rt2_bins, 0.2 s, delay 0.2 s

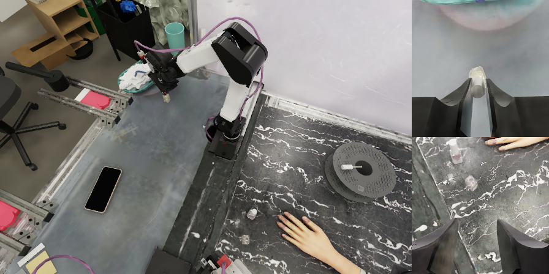R 127 -127 163, 39 77 -49, 90 -44 3, 46. L -327 386 63, -57 25 -78, 39 92 1, 15. Camera 76 -138 778, -19 46 -87, 93 37 -1

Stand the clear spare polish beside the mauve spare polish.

0 128 128 128 128 129 128 122 159 143 144 130 132 107 254
